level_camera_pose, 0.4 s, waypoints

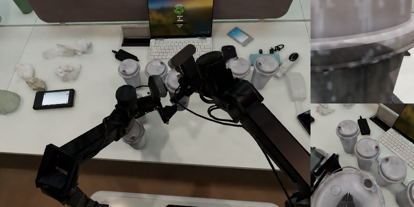R 5 619 406, -54 57 62, 75 0 66, 0. L -2 718 401, 94 11 31, 32 -4 -95, 69. Camera 930, -10 88 46, 99 11 0
R501655352446557562575500566000 L500680350594511531532496405069

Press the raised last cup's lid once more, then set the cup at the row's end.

R502651350448562559575501566000 L499678351594509532532497405050
